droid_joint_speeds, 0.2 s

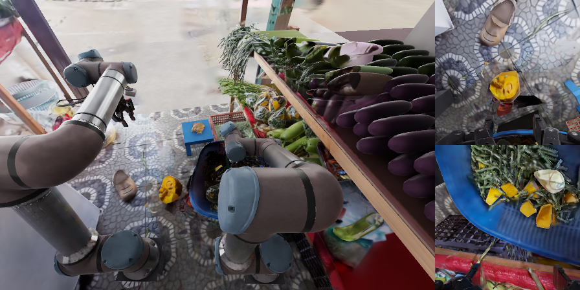R joints 91 -86 123 -109 -128 92, 377 -284 386, -22 -63 -74, 96 1 -29, 88. L joints 96 -75 76 -79 -103 113, 533 387 551, -19 -25 -95, 95 -28 -12, 52. Camera -111 -40 1163, 64 -1 -77, 2 -100 3

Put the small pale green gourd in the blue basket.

[-0.34, 0.14, -0.10, 0.67, -0.56, -1.00, 0.00, 0.00, 0.00, 0.00, 0.00, 0.00, 0.00, 0.40]
